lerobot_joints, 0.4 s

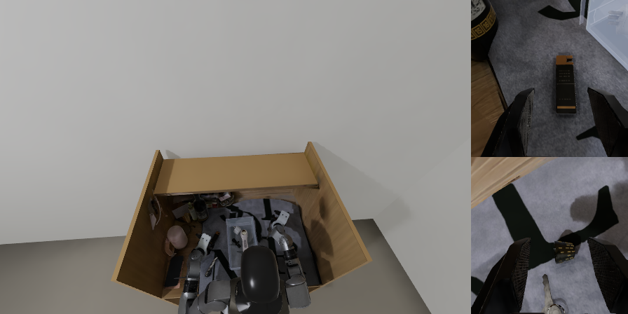R joints -33 -16 6 3 62 32 -53, 396 -164 73, 78 -19 -60, -41 -87 -26, 47. L joints 8 41 17 -27 -21 44 -31, 268 225 69, 74 -29 -60, -41 -91 -7, 46. Camera -93 65 1111, 69 2 -72, 1 -100 -2
{"right_j1.pos": -33.0, "right_j2.pos": -15.9, "right_j3.pos": 5.8, "right_j4.pos": 3.4, "right_j5.pos": 61.7, "right_j6.pos": 32.3, "right_j7.pos": -53.1, "right_grip.pos": 57, "left_j1.pos": 8.4, "left_j2.pos": 40.6, "left_j3.pos": 16.9, "left_j4.pos": -27.0, "left_j5.pos": -21.1, "left_j6.pos": 44.3, "left_j7.pos": -31.4, "left_grip.pos": 55}

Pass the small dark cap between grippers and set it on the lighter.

{"right_j1.pos": -38.0, "right_j2.pos": -15.4, "right_j3.pos": 7.2, "right_j4.pos": 20.1, "right_j5.pos": 60.0, "right_j6.pos": 31.3, "right_j7.pos": -45.1, "right_grip.pos": 57, "left_j1.pos": 8.4, "left_j2.pos": 40.6, "left_j3.pos": 16.9, "left_j4.pos": -27.0, "left_j5.pos": -21.1, "left_j6.pos": 44.3, "left_j7.pos": -31.4, "left_grip.pos": 57}
